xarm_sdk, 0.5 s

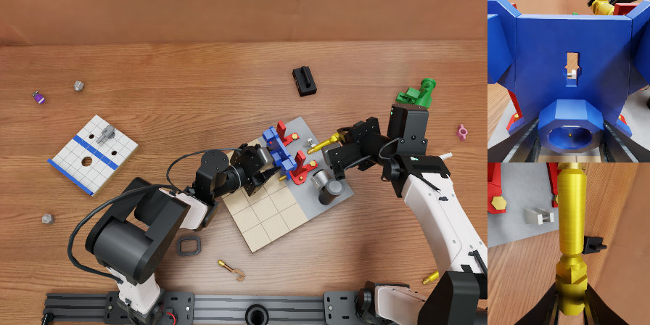R 372 -198 156, 61 37 -70, 61 34 71, 20. L 330 -38 98, 46 -85 -26, -88 -47 -2, 44. Camera 25 33 888, 36 0 -93, 0 -100 0
right.set_servo_cartesian([372.1, -197.8, 156.4, 134.4, -1.2, 120.0])
right.set_gripper_position(179)
left.set_servo_cartesian([330.2, -38.0, 97.9, -175.9, -74.9, -65.7])
left.set_gripper_position(400)

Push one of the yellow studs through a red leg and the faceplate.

right.set_servo_cartesian([372.1, -197.8, 156.6, 134.4, -1.2, 120.0])
right.set_gripper_position(0)
left.set_servo_cartesian([334.6, -37.6, 96.9, -179.2, -74.6, -61.6])
left.set_gripper_position(0)
